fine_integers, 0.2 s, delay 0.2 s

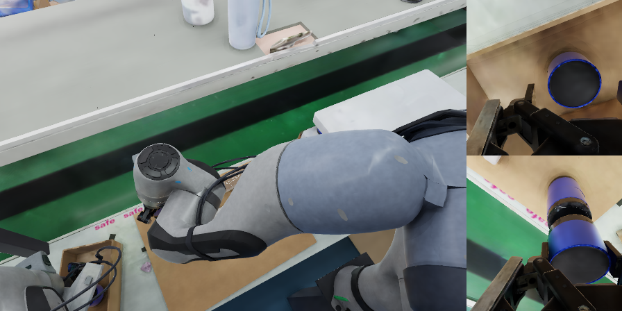R 452 139 158, 22 21 -95, -69 72 0, 60. L 326 404 68, 1 0 -100, -83 55 -1, 88. Camera 138 40 852, 45 -22 -87, -43 -90 0
45249,13887,15831,-10594,26395,1679,5976,32632,40363,6774,-14790,27626,-83,8780

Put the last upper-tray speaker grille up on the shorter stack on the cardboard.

45075,13576,14949,-10603,26392,1696,1976,32366,40336,4669,-14863,27696,-87,8800
